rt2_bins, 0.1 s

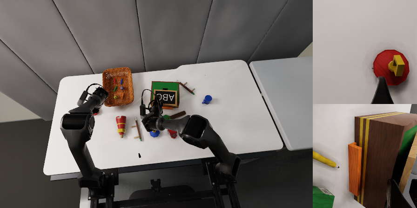R 385 -27 97, 75 -27 -60, 61 -6 79, 20. L 405 356 83, 17 47 -86, 94 -34 0, 39. Camera -80 21 982, 47 -3 -88, -9 -100 -1

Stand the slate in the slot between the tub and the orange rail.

0 131 128 135 129 127 127 255 128 128 128 128 128 128 155
